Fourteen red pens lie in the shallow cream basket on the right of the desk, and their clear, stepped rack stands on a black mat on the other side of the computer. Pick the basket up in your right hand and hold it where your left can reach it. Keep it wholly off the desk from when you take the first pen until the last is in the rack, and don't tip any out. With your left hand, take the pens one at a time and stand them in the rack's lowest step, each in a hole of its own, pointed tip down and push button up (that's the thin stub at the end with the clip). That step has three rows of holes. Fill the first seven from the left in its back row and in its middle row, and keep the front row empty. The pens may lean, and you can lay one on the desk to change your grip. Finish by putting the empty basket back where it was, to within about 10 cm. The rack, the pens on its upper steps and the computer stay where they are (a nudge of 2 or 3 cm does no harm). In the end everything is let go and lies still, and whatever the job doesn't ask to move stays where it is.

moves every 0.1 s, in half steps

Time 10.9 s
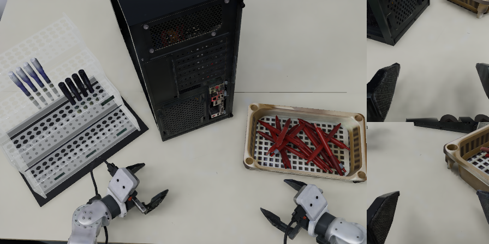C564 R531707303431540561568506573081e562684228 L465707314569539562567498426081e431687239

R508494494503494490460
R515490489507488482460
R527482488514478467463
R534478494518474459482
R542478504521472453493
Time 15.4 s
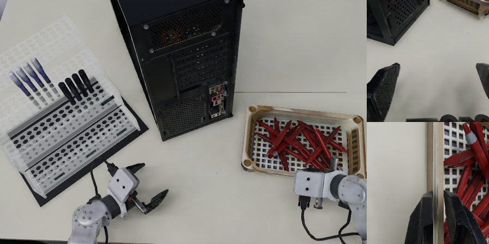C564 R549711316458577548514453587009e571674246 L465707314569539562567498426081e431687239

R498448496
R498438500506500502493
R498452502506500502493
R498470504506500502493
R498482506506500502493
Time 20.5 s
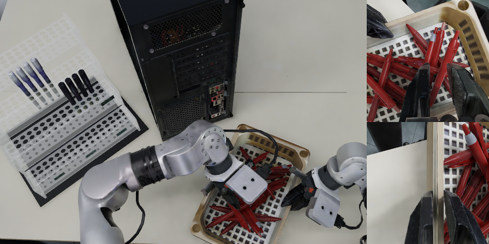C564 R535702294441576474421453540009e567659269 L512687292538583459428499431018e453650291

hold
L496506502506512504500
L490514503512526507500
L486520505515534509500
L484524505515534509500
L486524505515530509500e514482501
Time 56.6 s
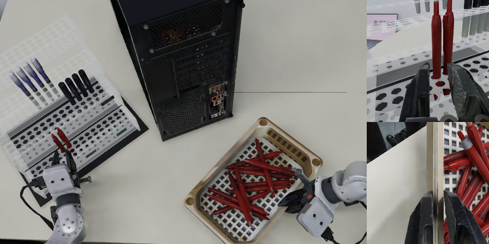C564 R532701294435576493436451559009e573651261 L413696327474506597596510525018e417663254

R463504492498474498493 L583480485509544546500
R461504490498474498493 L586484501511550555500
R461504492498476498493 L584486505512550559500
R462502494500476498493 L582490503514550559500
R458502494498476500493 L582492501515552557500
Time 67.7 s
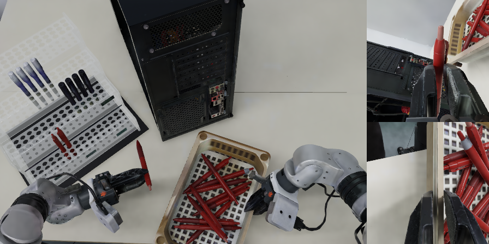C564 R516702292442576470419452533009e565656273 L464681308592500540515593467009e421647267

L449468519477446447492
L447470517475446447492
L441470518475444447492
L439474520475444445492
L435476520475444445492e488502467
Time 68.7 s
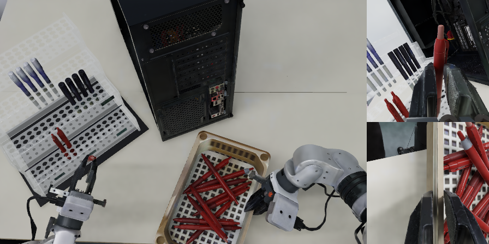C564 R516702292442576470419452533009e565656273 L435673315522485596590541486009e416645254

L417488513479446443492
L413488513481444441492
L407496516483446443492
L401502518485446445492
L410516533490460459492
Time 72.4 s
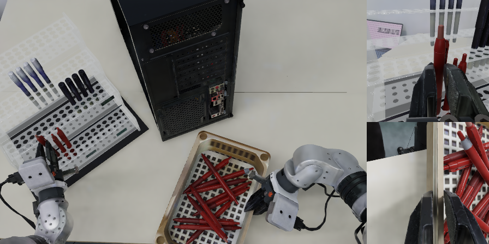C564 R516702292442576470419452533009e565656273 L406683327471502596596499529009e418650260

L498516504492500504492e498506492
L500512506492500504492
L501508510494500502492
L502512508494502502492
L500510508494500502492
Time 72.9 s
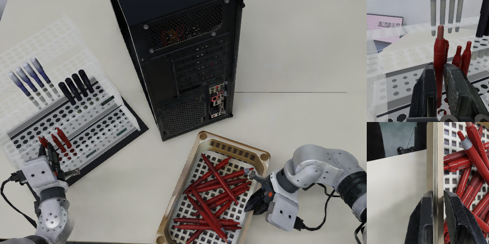C564 R516702292442576470419452533009e565656273 L406687328470508595595502530009e417650260

L500512506494500502492
L498512506494500502492
L498512506494500502492
L498514504
L500514502
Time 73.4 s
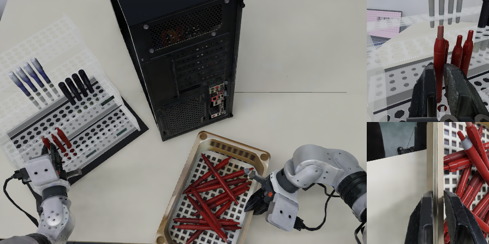C564 R516702292442576470419452533009e565656273 L407690329470512595596504529009e418651261

L498510502
L496504500
L496500500
hold
hold
L498500500500500502514
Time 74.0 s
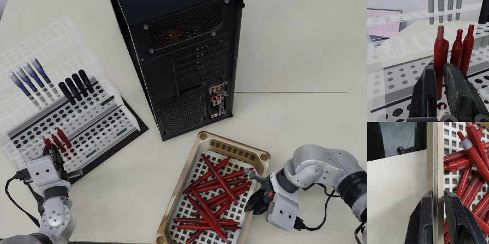C564 R516702292442576470419452533009e565656273 L407691329470511595595504529010e418652261

L498500500498500502509
L498498500500500502506
hold
hold
hold
L521494477498508504500
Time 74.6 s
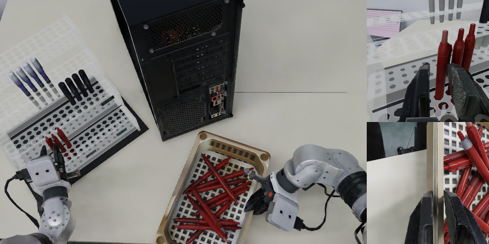C564 R516702292442576470419452533009e565656273 L406691328470512595595505529018e418652261

L541490455494516508500
L578490461489538517500
L597492478485554523500
L608500494482564529500
L608506498480566531500
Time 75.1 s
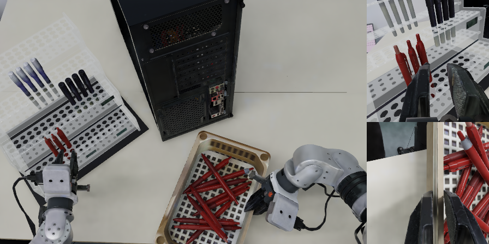C564 R516702292442576470419452533009e565656273 L421687324499515599598522498018e416645255

L608508500482566535500
L604506498484564537500
L604502496486564537500
L602500494488564539500
L602502492490564541500
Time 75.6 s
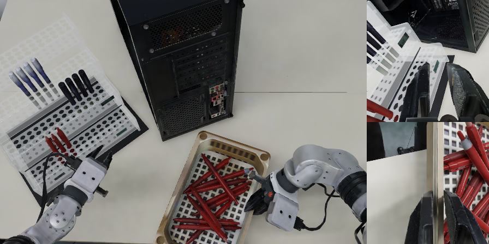C564 R516702292442576470419452533009e565656273 L443687323538530587576544452018e417641253

L600502490492562543500
L597500488495562544500
L597500486497562544500
L595502482499560546500
L593500480499560546500
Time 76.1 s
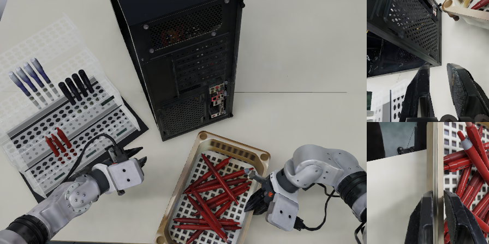C564 R516702292442576470419452533009e565656273 L463687321560550562528559425018e418639257

L593500477499558548500
L591500477499558548500
L587504473501554550500e521504555
L583504473503554550500e530504562
L585504473505552550500
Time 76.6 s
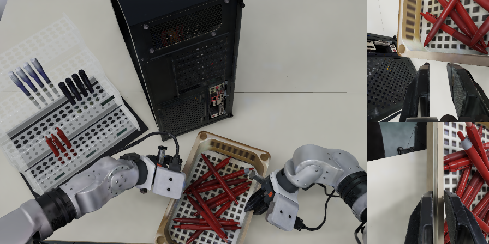C564 R516702292442576470419452533009e565656273 L483689314558574533471556422018e424639269

L583502477509552552500
L576518471509548552500
L570524470511546549500
L557524475512538541500
L547522479514532533500
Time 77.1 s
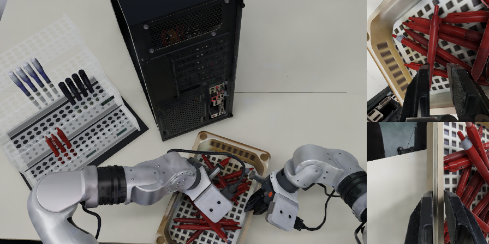C564 R516702292442576470419452533009e565656273 L499695305538591517427541445018e439636284

L526508494511516519500
L514498503506506508500
L504492508e500506502
L506492504
L508490504504504498500
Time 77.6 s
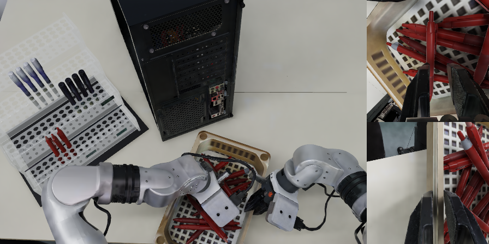C564 R516702292442576470419452533009e565656273 L501697305532593518422536448018e444637286

L510490503506504498500
L508492502
L506494502
L504496500
hold
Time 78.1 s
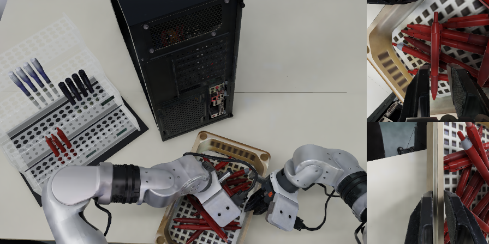C564 R516702292442576470419452533009e565656273 L502695305533592519422538450018e444637287

hold
hold
L508512502496498506500
L514522501493498510500
L514534507493496512500
L509542510493494510500
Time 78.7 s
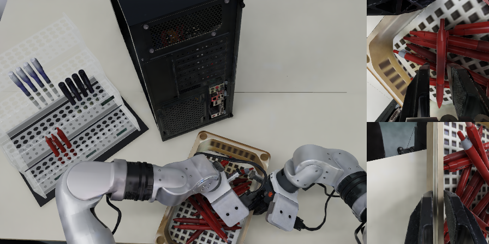C564 R516702292442576470419452533009e565656273 L505699306529594518420534451018e449638289

L502540508494494506500
L500534508498496504500
L500524506
L498520506
L496514504
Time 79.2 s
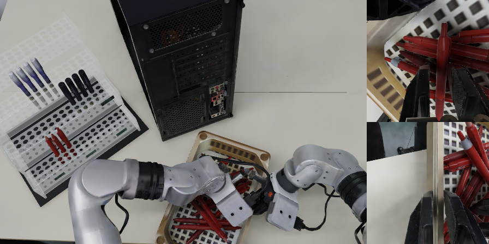C564 R516702292442576470419452533009e565656273 L506704307527595517420532449018e452641290

L496510502
L498508500498498500482
L496506500498498500482
L496506500498498502491
L496506498498500502491
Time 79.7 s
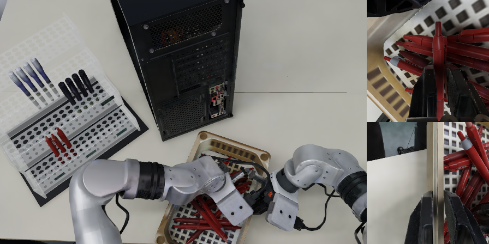C564 R516702292442576470419452533009e565656273 L506704307527595517420532449009e452641290

L496506498498500502491
L496496496
L494488496
L494472496
L498454496
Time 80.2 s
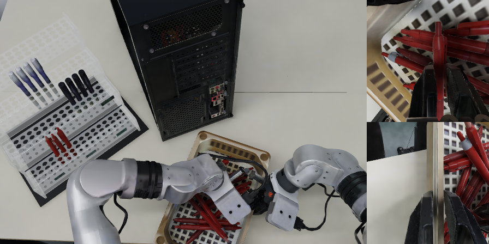C564 R516702292442576470419451533009e565656273 L505702307525595517420530448009e452640290

L502440494
L500436492
L502456494
L504478494
L506492496
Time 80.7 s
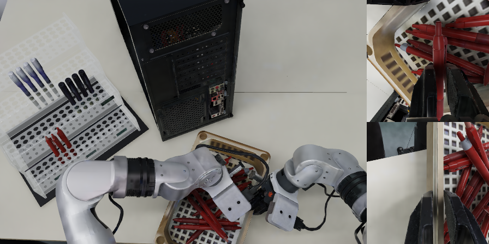C564 R516702292442576470419451533009e565656273 L504694306525595517420530449009e450635288

L506492498
L504492498
L504492498
L504494500
L502496502
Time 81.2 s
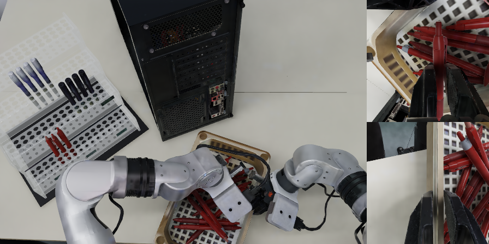C564 R516702292442576470419451533009e565656273 L505693306526595517420531449009e449635288

hold
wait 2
L479486513501490486491
L459474524502482474491
L436464530506474458491
L429462526505472448492
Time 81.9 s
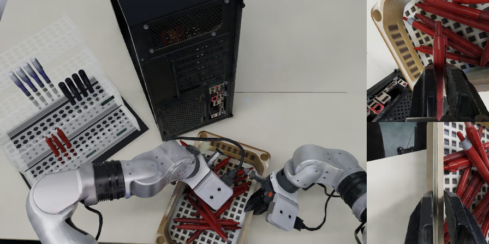C564 R516702292442576470419452533009e565656273 L495688312539589525435545439009e437636281

L425464524509466441491
L435468520508468439492
L439472514510466439491
L439474514508464439492
L435476514509458441492
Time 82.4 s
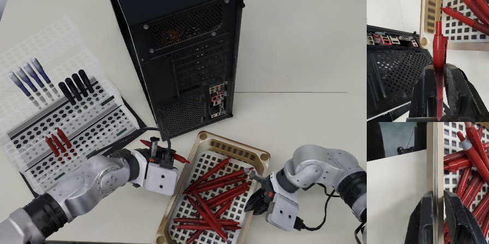C564 R516702292442576470419452533009e565656273 L476681318562563548484569430009e420639262

L436480510506458440492
L430484508505454442492
L428484506505452442492
L424484502505450442492
L420486501507448442492
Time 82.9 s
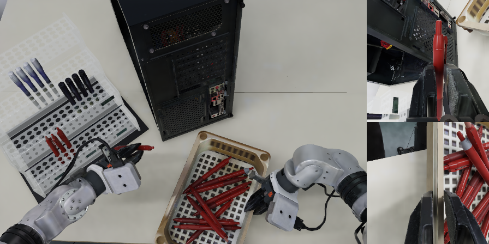C564 R516702292442576470419452533009e565656273 L460677321559533574539569439009e417639251

L416486497507446444492
L413488493507446444492
L407490489507444446492
L405494488507442448492
L399494484507440449492
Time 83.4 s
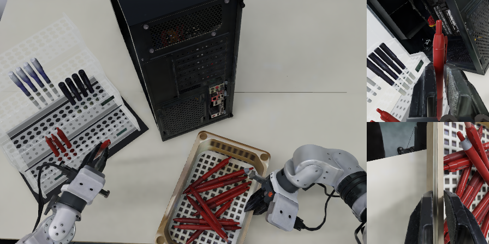C564 R516702292442576470419452533009e565656273 L441673320532507595582548469009e416639248

L397496480507438449492
L396500476509438449492
L394502476511440449492
L389506479511442451492
L381510483513442453492
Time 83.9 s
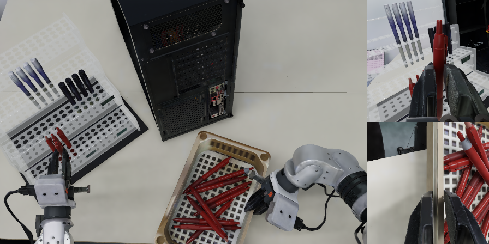C564 R516702292442576470419452533009e565656273 L420671318489492599598514512009e416642250

L390520504508454465492
L401528524503468478492
L433524518497482490492e498522506
L460514502498488496492e498512494
L484506495
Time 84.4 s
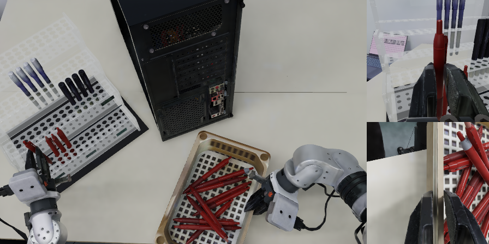C564 R516702292442576470419452533009e565656273 L405675321470493595595500530009e416647253

L496494500
L494506494
L494512492494498502492
L494510492
L496508494
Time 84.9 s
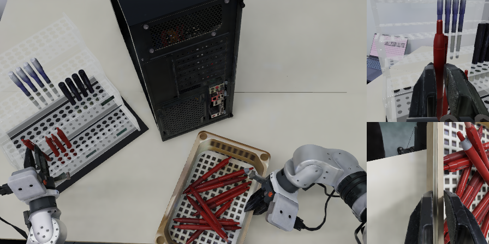C564 R516702292442576470419452533009e565656273 L405674321470492595595500531009e416647253

L498504496
hold
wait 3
L496502504500502498492
L494504508
L487504511500502496492
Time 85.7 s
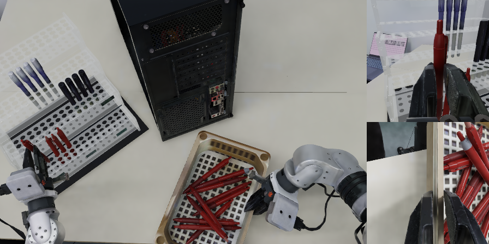C564 R516702292442576470419452533009e565656273 L404675321470493595595500530009e416647253

L489504513
L489504513
L491506515
L495504510
L496506506
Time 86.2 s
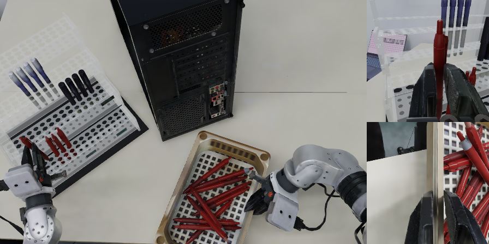C564 R516702292442576470419452533009e565656273 L402677323471494596596499529009e416649254

L498510504
L498510504
L498508504
L498510504
L498510502
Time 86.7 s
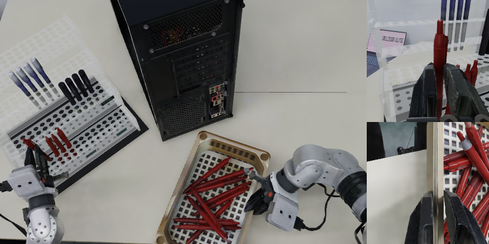C564 R516702292442576470419452533009e565656273 L402680324471495596596499529009e416652256

L498510502
L498510502
L498510502e500520494
L498510504e500516492
L503506512
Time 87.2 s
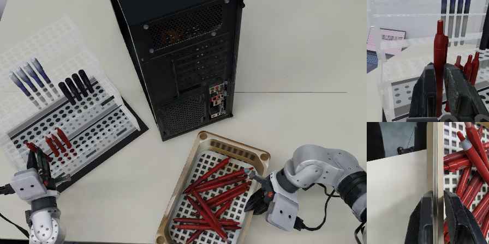C564 R516702292442576470419452533009e565656273 L402683324471494596596499529009e416655255

L503510512498500500492
L503506510
L502510508496502500492
L500510508496500502492
L500512508494498502492
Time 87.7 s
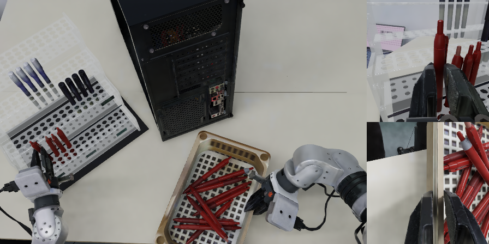C564 R516702292442576470419452533009e565656273 L403687325471498596596500529009e417656256

L500510508494500502492
L502510508494500502492
L504512508494502502492
L504512508494500502492
L504510508
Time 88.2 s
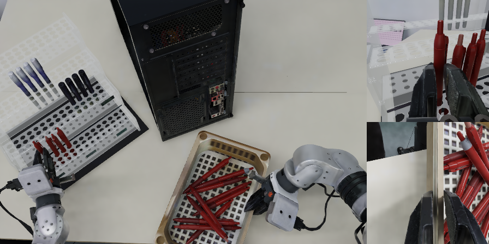C564 R516702292442576470419452533009e565656273 L403690326471503596596503529009e417657256

L504510508496502500492
L502512506
L502510504
L500504504
hold
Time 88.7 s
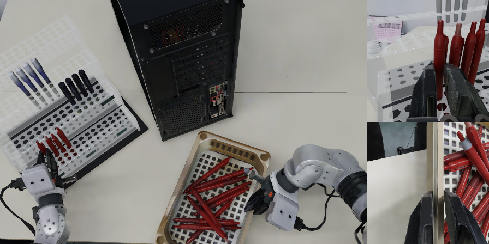C564 R516702292442576470419452533009e565656273 L403692326472505596596504528009e417658257

Le500506492
Le500506492
L502492506
L502492506
hold
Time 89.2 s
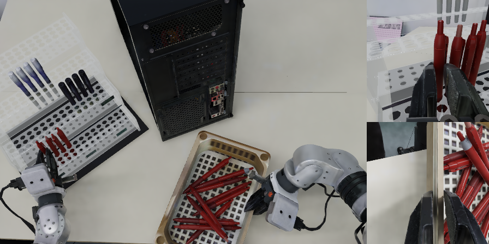C564 R516702292442576470419452533009e565656273 L403692327472504596596504528009e417658256

hold
hold
L502500500500500500514
L502500500500500500509
L500502500500500500506
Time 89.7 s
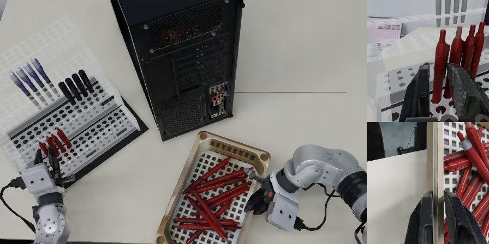C564 R516702292442576470419452533009e565656273 L404692327472504596596504528018e417658256

hold
hold
hold
L521498475496508504500
L541494449492518508500
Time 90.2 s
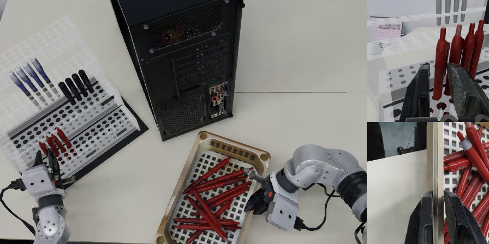C564 R516702292442576470419452533009e565656273 L404691325473504596596506526018e417657255

L576496457487540515500
L597504478481556519500
L606510494477566523500
L606512496474570528500
L604516494474570528500
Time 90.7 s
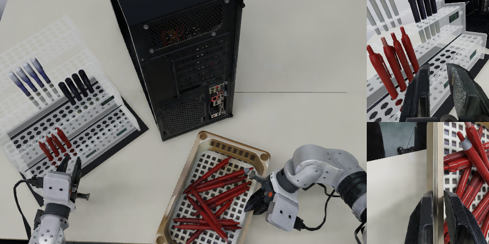C564 R516702292442576470419452533009e565656273 L424691321514516598596523482018e415649252

L600514490474570530500
L599512486476570529500
L595508486478568529500
L593506480478568531500
L591504479480568531500
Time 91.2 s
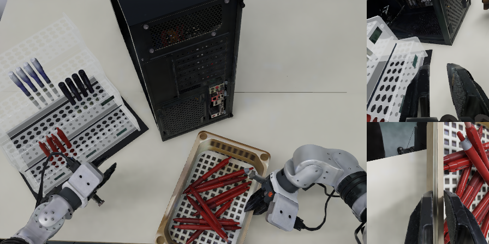C564 R516702292442576470419452533009e565656273 L445692319555539574566534433018e416644252

L591502473482568533500
L590502469482568533500
L590498465482568535500
L588496461484566535500
L584494457484566537500
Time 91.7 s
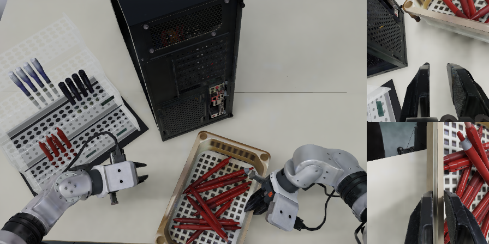C564 R516702292442576470419452533009e565656273 L464691312570563533514534407018e417643257

L581494453486566539500
L577492449486564541500
L571492446486562543500
L567494442487560545500e536516574
L565496440489560547500e551514581
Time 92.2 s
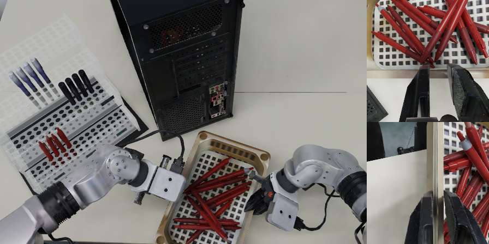C564 R516702292442576470419452533009e565656273 L482691299554584491457517411018e424644271

L561496446497556544500
L559498448503556546500
L545506453502548540500
L534510462504538536500
L517506479503520520500
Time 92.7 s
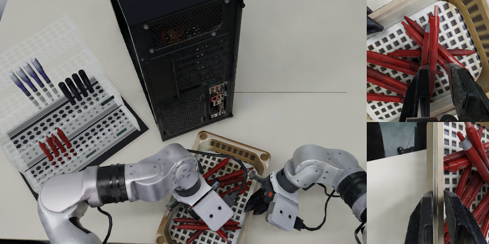C564 R516702292442576470419452533009e565656273 L494691288521595476424500435018e439644285

L508500492505508510500
hold
L502496502
L504494502
L504494502
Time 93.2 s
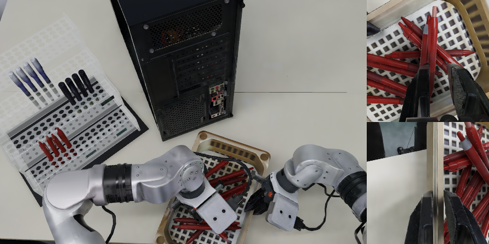C564 R516702292442576470419452533009e565656273 L494692288518596477424498435018e441643286

L502496500
hold
hold
hold
hold
L506514496500502498500
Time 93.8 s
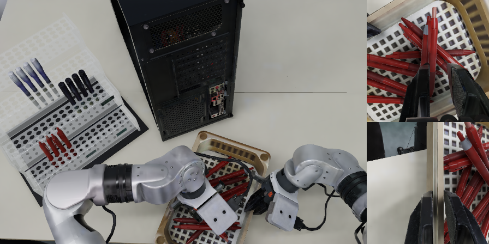C564 R516702292442576470419452533009e565656273 L494691288518596477423499436018e441643287

L507528490502504498500
L507534488
L503528488
L504526492
L502526492
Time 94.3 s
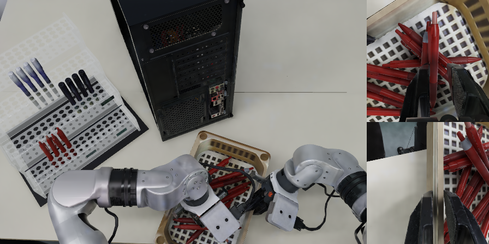C564 R516702292442576470419452533009e565656273 L495696286518596478422500437018e442646287

L502522494
L500516494
L493512490
L487508487
L483506485
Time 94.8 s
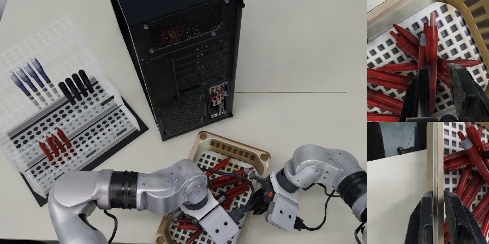C564 R516702292442576470419452533009e565656273 L495698285518596479422501437018e442647287

L483506483
L489496487
L493488490
L500470508
L505458520
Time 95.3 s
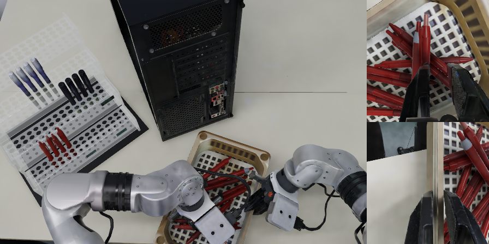C564 R516702292442576470419452533009e565656273 L493695285518596480422501438018e440645286

L505470518
L504488506
L502498496
L502500496
hold
hold
